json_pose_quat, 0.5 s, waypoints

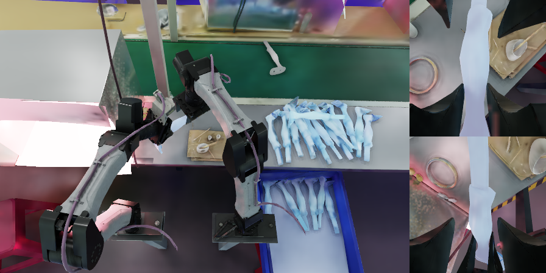R 341 27 181, 19 8 -98, -76 -62 -20, 54. L 289 82 159, 59 -59 -56, -70 -71 1, 27. Camera -128 -36 885, 48 -1 -88, 2 -100 2
{"right": {"position": [0.341, 0.027, 0.181], "rotation": [0.079, -0.897, 0.429, -0.070], "gripper": 0.054}, "left": {"position": [0.289, 0.082, 0.159], "rotation": [0.182, 0.818, -0.333, 0.432], "gripper": 0.027}}

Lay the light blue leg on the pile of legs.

{"right": {"position": [0.337, 0.027, 0.153], "rotation": [0.078, -0.896, 0.433, -0.057], "gripper": 0.055}, "left": {"gripper": 0.000}}
